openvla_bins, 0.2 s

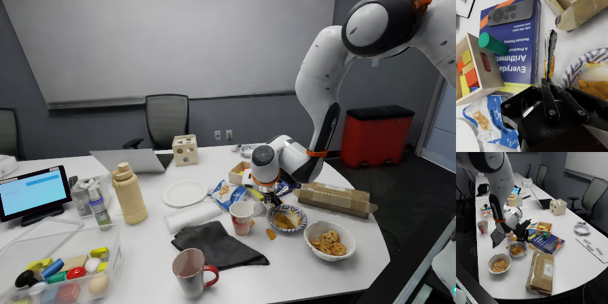R 177 200 930, 22 55 80, 51 64 -58, 7. Camera 630, -7 -90 -42

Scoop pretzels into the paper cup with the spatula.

128 128 128 128 128 128 1
